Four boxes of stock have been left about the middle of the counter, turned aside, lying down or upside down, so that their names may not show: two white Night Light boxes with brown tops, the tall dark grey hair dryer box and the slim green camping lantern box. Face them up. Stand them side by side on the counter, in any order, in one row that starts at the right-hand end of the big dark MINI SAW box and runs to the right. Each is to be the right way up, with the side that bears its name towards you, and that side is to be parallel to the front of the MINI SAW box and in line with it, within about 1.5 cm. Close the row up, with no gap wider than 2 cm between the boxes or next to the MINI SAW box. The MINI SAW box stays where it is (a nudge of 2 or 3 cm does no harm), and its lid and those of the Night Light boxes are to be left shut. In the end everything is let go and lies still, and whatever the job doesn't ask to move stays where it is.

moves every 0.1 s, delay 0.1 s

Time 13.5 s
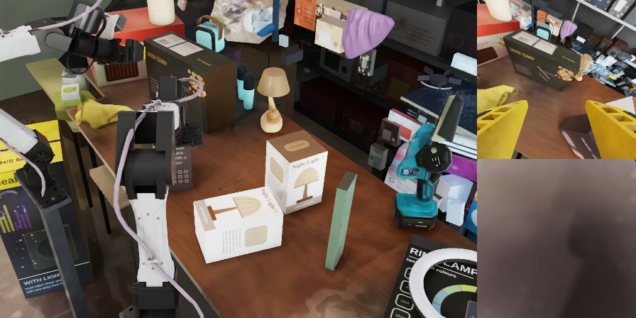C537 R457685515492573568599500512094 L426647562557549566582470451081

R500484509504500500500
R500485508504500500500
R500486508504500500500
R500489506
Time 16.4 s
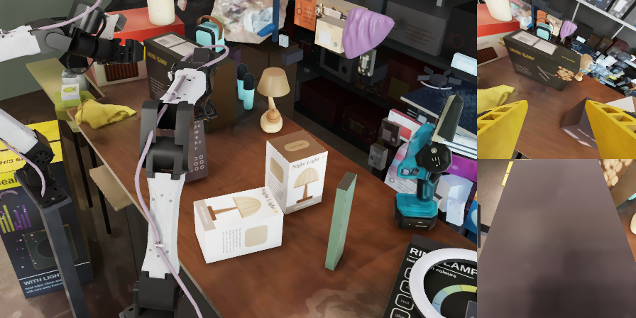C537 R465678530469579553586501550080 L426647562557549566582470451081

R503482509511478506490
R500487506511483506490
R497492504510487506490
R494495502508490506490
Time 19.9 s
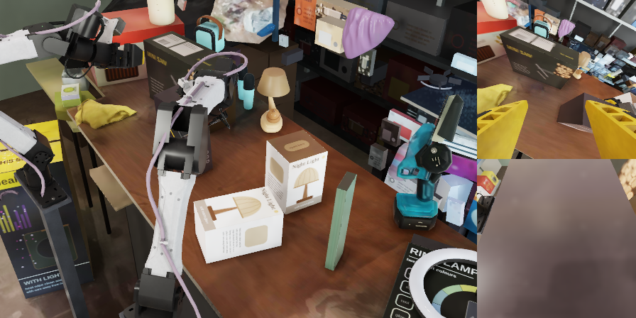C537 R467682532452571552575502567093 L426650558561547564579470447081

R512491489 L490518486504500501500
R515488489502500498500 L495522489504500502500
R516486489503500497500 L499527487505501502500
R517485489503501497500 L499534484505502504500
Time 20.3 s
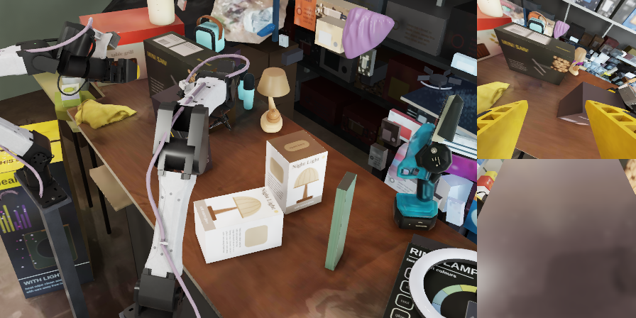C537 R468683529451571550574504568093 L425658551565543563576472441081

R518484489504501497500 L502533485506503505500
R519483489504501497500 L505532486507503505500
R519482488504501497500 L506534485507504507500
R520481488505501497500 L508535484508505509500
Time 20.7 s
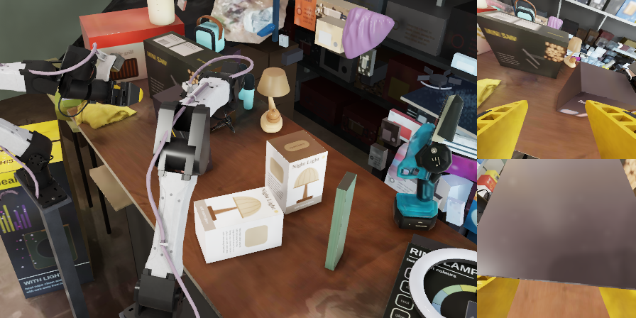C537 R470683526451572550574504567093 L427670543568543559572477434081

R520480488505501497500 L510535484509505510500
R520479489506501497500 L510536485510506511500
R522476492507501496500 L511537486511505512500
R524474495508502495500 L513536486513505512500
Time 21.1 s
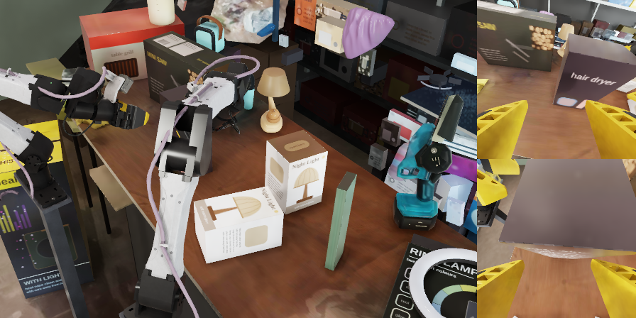C537 R474681523452571551575504566093 L432680536571543556566486426081

R526474498509503495500 L514535486514504512500
R527472499510504494500 L513537489515503512500
R528470500511505494500 L515536491516501511500
R526471500510505494500 L511532495515500511500
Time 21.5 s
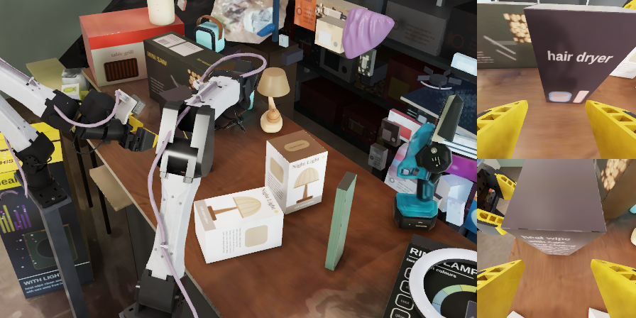C537 R479677523454570555577500564093 L440691530573541555561498421081

R526473499509505494500 L510533498516498511500
R526476499508505494500 L510530501516497508500
R524477500508505493500 L507527502514497508500
R524476500508505493500 L502526504513496509500
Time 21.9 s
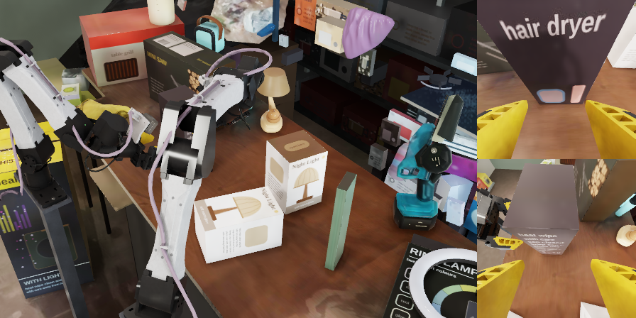C537 R483674523457568559578496562093 L446700527571538560561511421081

R523476499508504493500 L502521505511496507500
R523477499508505493500 L502519505510496506500
R523478499507505493500 L502515505509496505500
R521479498507504493500 L501512504508497504500
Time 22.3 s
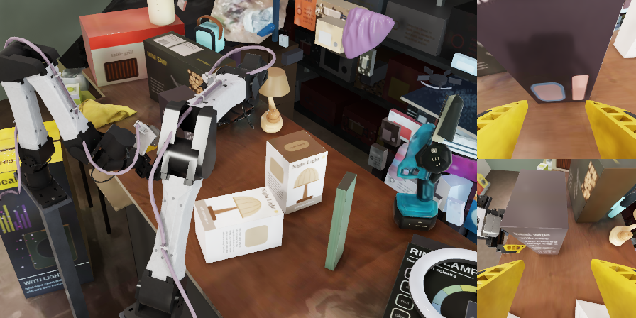C537 R485672524459567562579493561093 L447707527568536564562518424081

R520481498506504494500 L502510504507497504500
R520481498506504494500 L502509503507497504500
R520480498506504494500 L502509503506497503500
R519479498506504493500 L504507503506497502500
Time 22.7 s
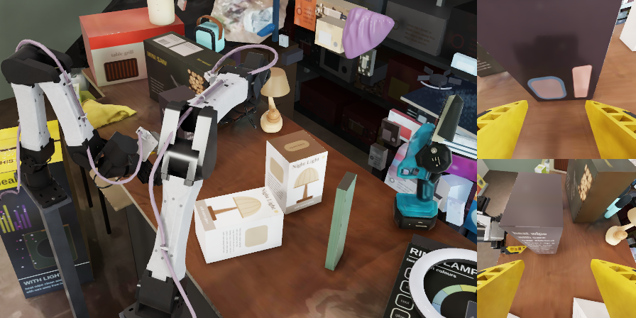C537 R487671523460566563580492560093 L447710528566535566563523425081

R519479498506504493500 L504505503505497502500
R518479499506504493500 L504502502504498502500
R517480499506504493500 L505498501503498501500
R517481499506504493500 L505497501503499500500
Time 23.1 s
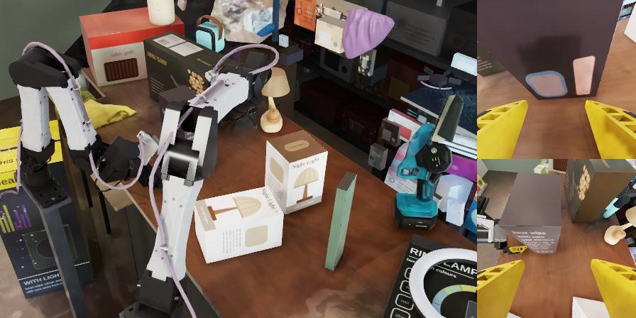C537 R487671523460566563580492559093 L447712528565534568563525427081

R517481499506504493500 L506497501503499500500
R517482498505504494500 L505498501503499500500
R514486498504503495500 L504499501
R508492499502502497500 L503499501
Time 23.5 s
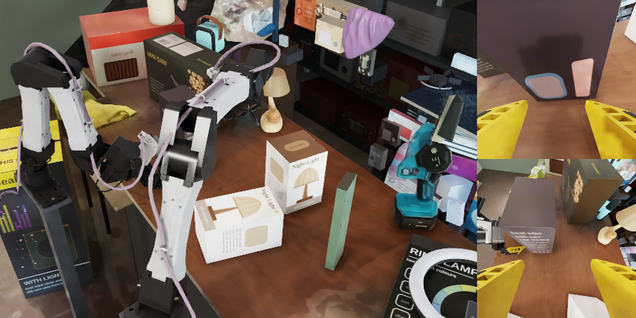C537 R490667523464565567582487556093 L448712528565533569564526427081

R503497501 L502499500
hold
hold
R500498501
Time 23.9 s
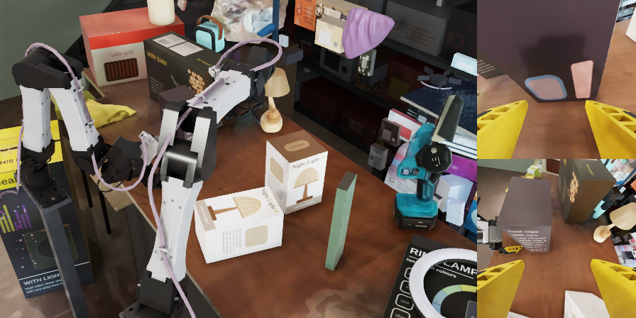C537 R491666523466565568582485556093 L448711529564532569564527428081

hold
hold
hold
R500498501
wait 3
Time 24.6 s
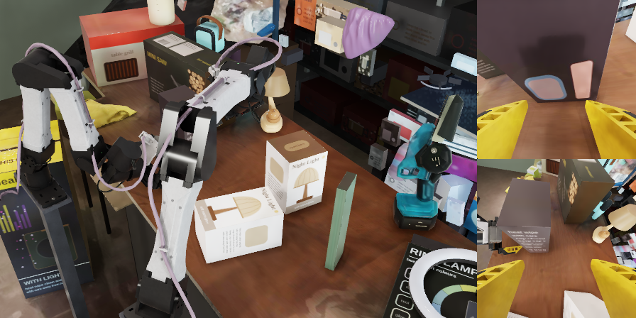C537 R491665523466565568582484555093 L448711529564532569564527428081

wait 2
L507500499500506502500
L514501499500512503500
L516503505501512504500
L512506515501509505500
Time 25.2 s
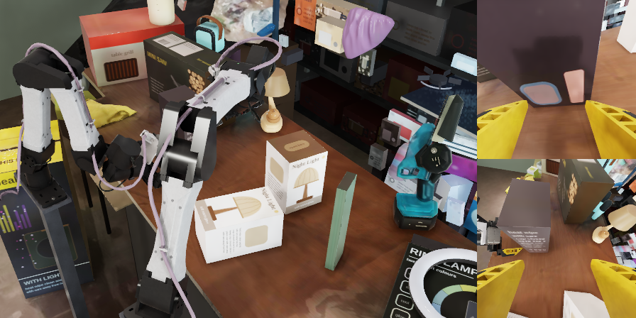C537 R491665523466565568582484555093 L452710528570531565560525424081

L510507522500499503500
L511504525499490501500
L516502523499487500500
L516499525498485498500
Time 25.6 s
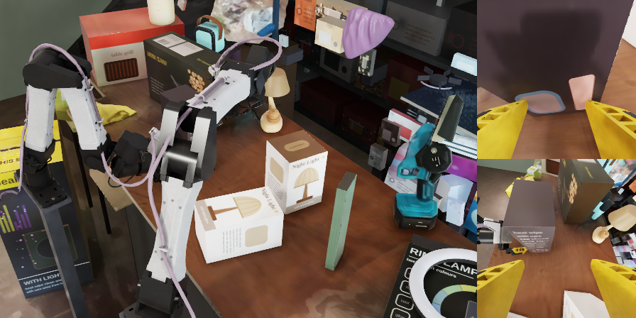C537 R491665523466565568582484555093 L457711533566532568562528426081

L516498525499485498500
L517499525499486498500
L518499525499489499500
L517500524499491499500
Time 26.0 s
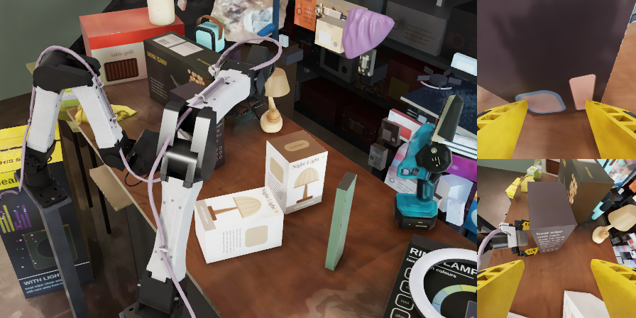C537 R491665523466565568582484555093 L464711538558533574569528433081

L510500520499494499500
L508501519499495500500
L506502519499496501500
L507502518499496500500
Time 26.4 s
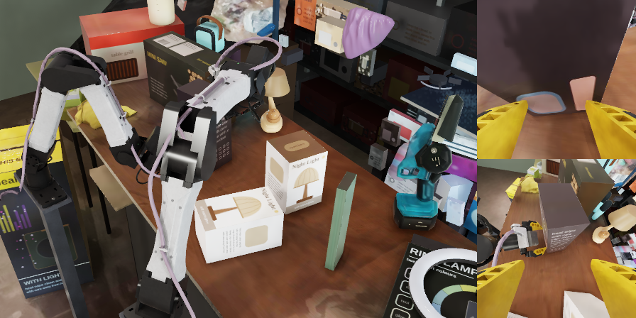C537 R491665523466565568582484556093 L469711542556532577572527436081

L505502517499496500500
L504503516499497501500
L504502516499497501500
L503503516499497501500
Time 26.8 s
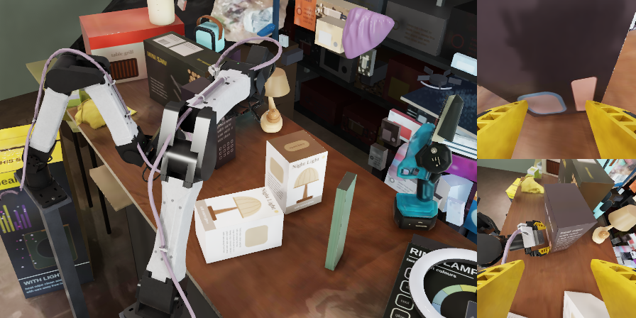C537 R491665523466565568582484556093 L471710545554532578574526438081

L502503510
L500504505500499501500
L499504505
L498504505
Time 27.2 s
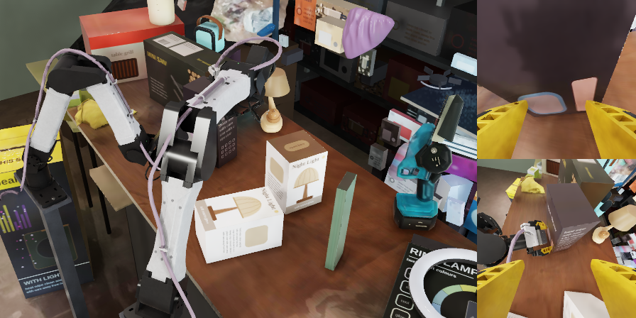C537 R491665523466565568582484556093 L472710545553532578574526439081

L498504505
L498504505
L498503505
L498503505
L498503505
L499503504
L499503504
L499502504
L499501503
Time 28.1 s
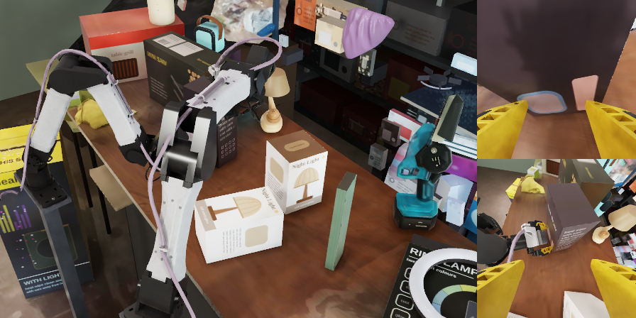C537 R491665523466565568582484556093 L471711546553532578574527439081

hold
hold
hold
L502499504500498500500
L505499508500496500500
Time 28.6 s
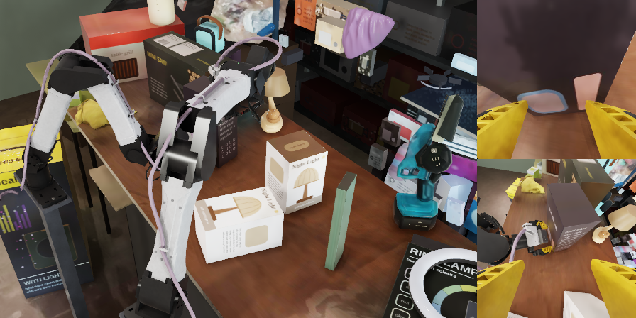C537 R491665523466565568582484556093 L471711546553533578574527439081

L513499512500496500500
L518500514500496500500
L522499518500502500500
L525499520500508501500
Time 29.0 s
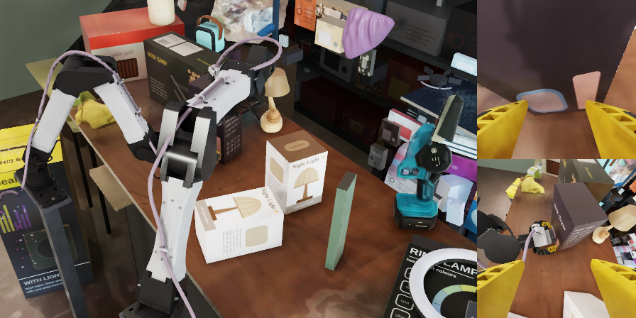C537 R491665523466565568582484556093 L476712551549533580576528442081

L522499520500512501500
L521499517500514501500
L518500513500514501500
L517500510499514500500
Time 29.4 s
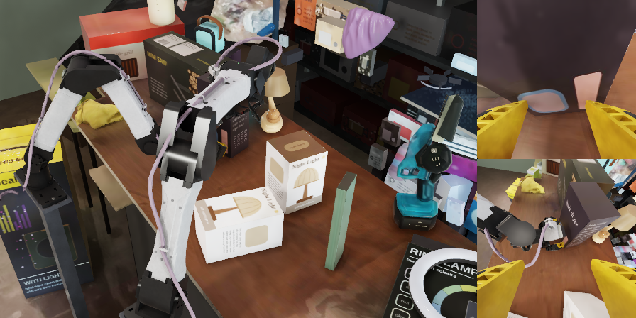C537 R491665523466565568582484556093 L481711560556533576572528436081

L514500504499511500500
L514499503499510500500
L514498502500509499500
L513498502500508498500
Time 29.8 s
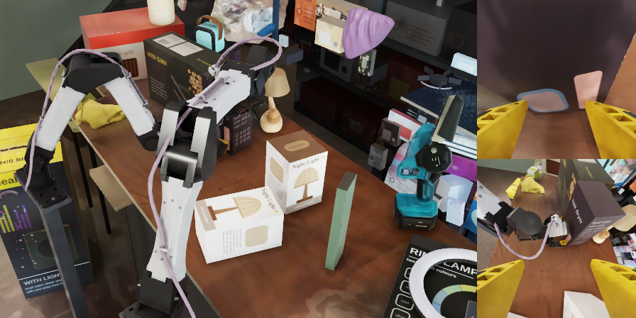C537 R491665523466565568582484556093 L482712564560534573567528431081

L511498502500507498500
L511497501499506498500
L510497503499505498500
L509497502499504498500
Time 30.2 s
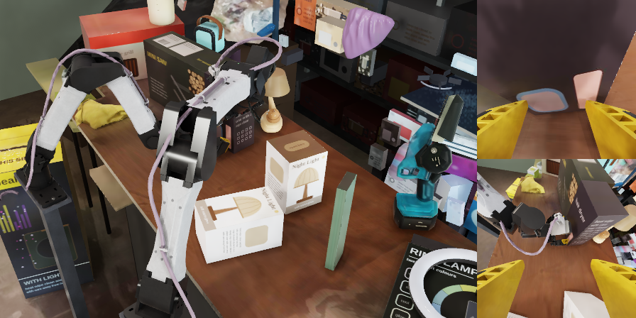C537 R491665523466565568582484556093 L484712567563534570565528429081

L507497500500503498500
L505497499500501498500
L505497499
L505497498
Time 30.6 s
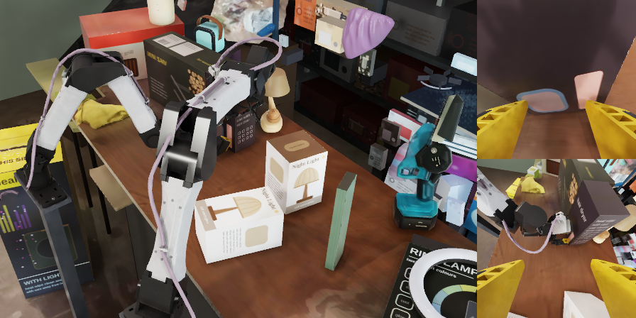C537 R491665523466565568582484556093 L484712568563533570564527428081

L504497498
L504496498
L504497498
L504497498
L504497498
L503497498
L502497498
L502498498
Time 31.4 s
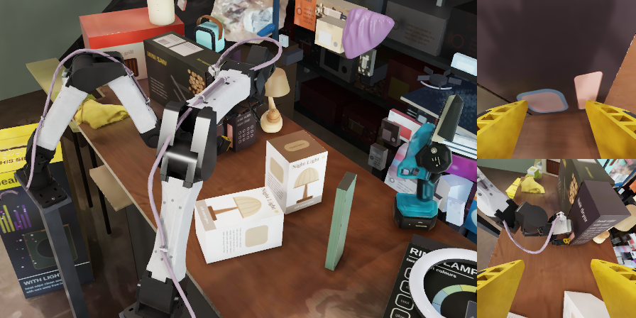C537 R491665523466565568582485556093 L485711568564533570565527429081

L502498498
L502498498
L502498498
L502498498
L502498498
L501498499
L501498499
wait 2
R501500498500502502500 L495499494
R503499495499505504500 L490499490
R505499491497509508500 L488500484500503501500
R506499487496513511500 L487502478499505503500
R506495482496516514500 L491500474499509504500
R506488478496518516500 L497493472499512504500
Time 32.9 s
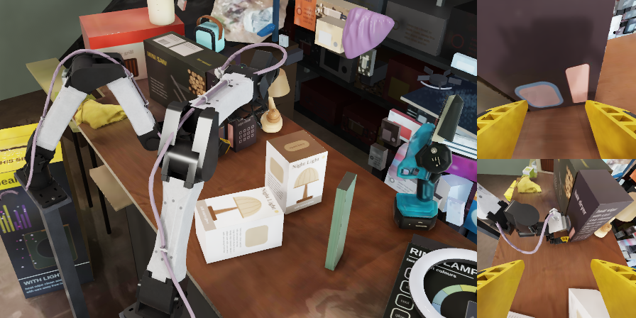C537 R495670521467566568588495547093 L484712563566533567562526426081

R507482475497520517500 L500492469500515504500
R507481474498521517500 L501494465500518506500
R507485473498521518500 L500497461501520507500
R506488473497521519500 L500498459501521507500
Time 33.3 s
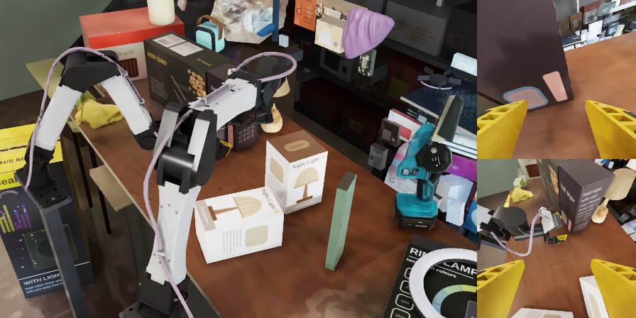C537 R499667514472564572595511528093 L488709554576534556549526417081

R507490472497521520500 L499498458501522507500
R507491472497521520500 L498498457501523507500
R507492471498521520500 L497499458501523507500
R506492470498521520500 L497499458501523506500
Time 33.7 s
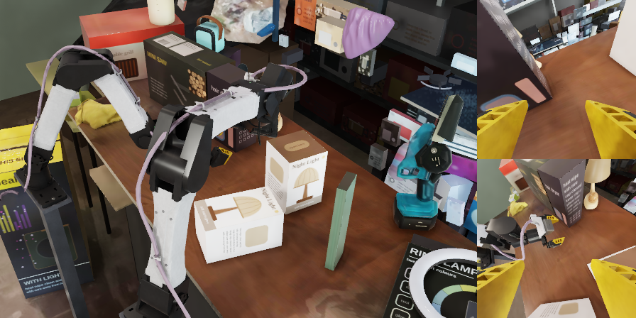C537 R503667507476562575595530506093 L491707543585537538530527408081

R506493469498521520500 L497501460500523506500
R506494469499521519500 L496503461499523506500
R506495468500521519500 L496503462498523505500
R506497467500521519500 L497501463498524504500
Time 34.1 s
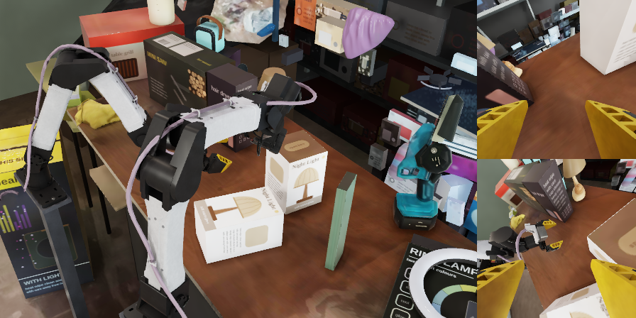C537 R508668497482560578587547484093 L492708533589541519509525404081

R506498466500521520500 L498499464497524503500
R506500466500521520500 L499497466496524502500
R505501465501520520500 L501494469495524501500
R505502465501520519500 L503493471495523500500
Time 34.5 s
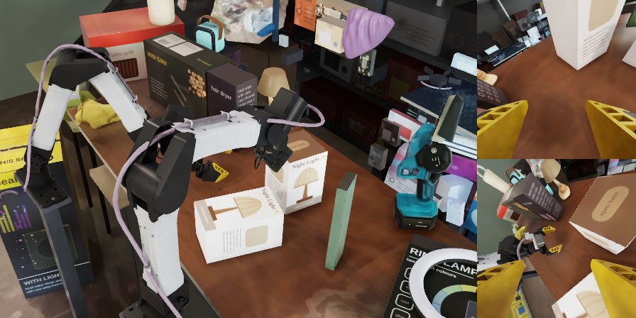C537 R512669487488558580571562466093 L493710523589545497486520403081

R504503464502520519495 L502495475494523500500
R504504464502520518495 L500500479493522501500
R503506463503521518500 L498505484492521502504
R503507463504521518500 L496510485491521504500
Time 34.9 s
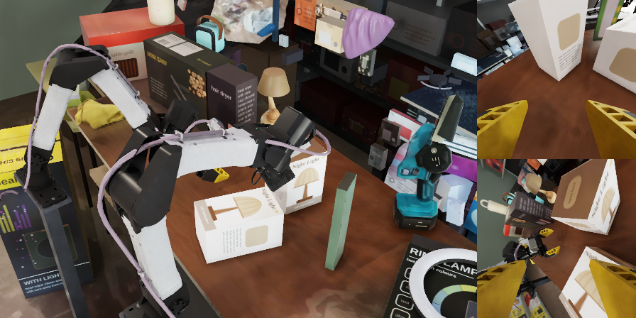C537 R516671475496556583549573453089 L496706516587542475467513407082

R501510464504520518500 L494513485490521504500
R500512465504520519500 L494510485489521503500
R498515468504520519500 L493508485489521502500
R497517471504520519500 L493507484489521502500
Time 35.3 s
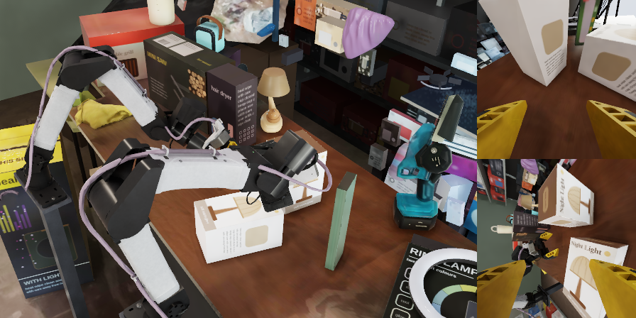C537 R519675463506554584523581447089 L497707512580540454449503414084

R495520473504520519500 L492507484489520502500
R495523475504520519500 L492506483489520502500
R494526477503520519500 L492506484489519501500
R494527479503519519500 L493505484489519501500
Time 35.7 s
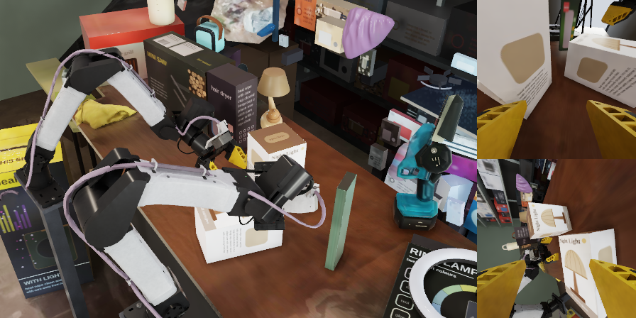C537 R519682455514552584497585447089 L497707508570534437435494424084

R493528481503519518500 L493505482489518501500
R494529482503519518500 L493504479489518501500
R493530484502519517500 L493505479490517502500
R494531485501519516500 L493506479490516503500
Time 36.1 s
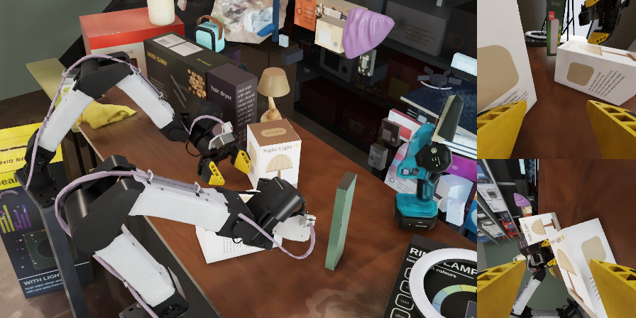C537 R517691450518552583473584453089 L498707504559526424424488436084

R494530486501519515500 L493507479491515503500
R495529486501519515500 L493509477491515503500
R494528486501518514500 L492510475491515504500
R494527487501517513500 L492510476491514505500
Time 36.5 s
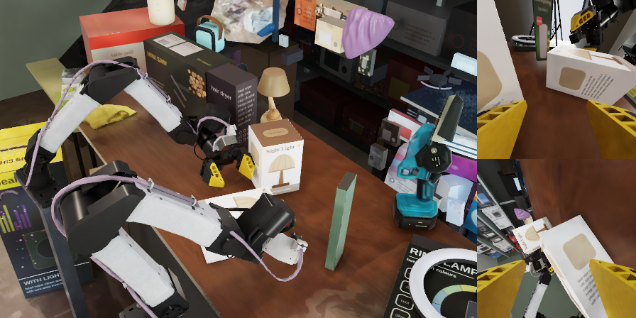C537 R515699448523553581454580461089 L499707499549520415416485448084

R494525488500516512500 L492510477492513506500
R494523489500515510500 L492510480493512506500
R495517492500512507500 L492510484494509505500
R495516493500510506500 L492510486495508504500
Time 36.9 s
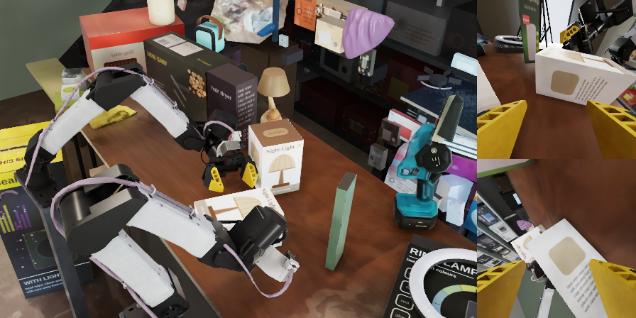C537 R514705445528555579441575469089 L499708493540515410411481458084

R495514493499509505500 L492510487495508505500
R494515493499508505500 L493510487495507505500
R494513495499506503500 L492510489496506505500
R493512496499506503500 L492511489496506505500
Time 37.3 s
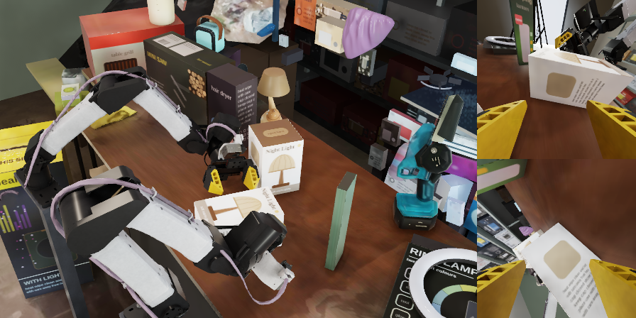C537 R514707444530555577436572474089 L499708491535513407409480463084

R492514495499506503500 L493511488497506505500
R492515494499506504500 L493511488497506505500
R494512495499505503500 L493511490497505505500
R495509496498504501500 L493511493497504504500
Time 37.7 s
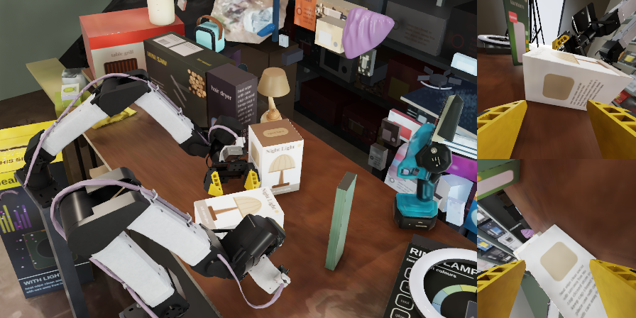C537 R513709444532556577432570477089 L499708488532511406408479467084

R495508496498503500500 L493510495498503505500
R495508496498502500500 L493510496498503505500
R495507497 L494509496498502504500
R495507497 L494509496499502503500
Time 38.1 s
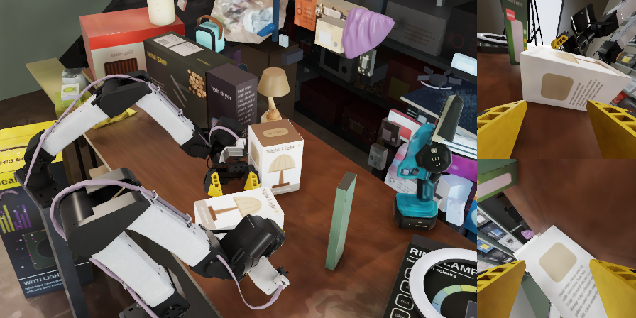C537 R512710443532556576432569477089 L499709488530511405408478468084

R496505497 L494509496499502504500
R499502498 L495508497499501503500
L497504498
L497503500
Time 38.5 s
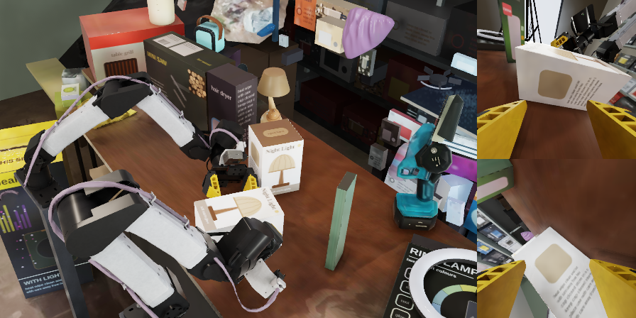C537 R511711443533557575432569477089 L498710487529510405408477469084

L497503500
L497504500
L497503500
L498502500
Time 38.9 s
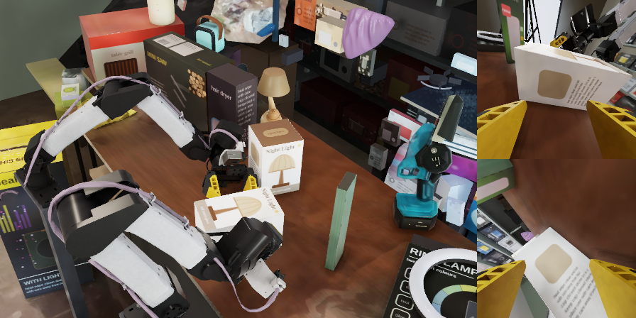C537 R511711443533557575432569477089 L498711487529510405408475469084

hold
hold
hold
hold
